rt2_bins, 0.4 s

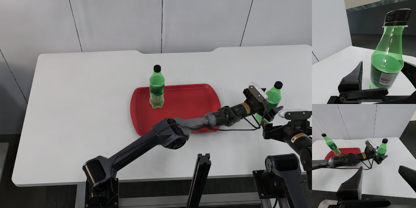R 112 -305 275, 85 6 -53, 4 -100 -5, 97. L 306 -373 140, 41 -90 -14, -91 -41 0, 96. Camera -469 153 1216, 59 -5 -81, -7 -100 0

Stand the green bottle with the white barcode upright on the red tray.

0 128 128 128 128 128 128 6 128 127 128 127 128 127 140
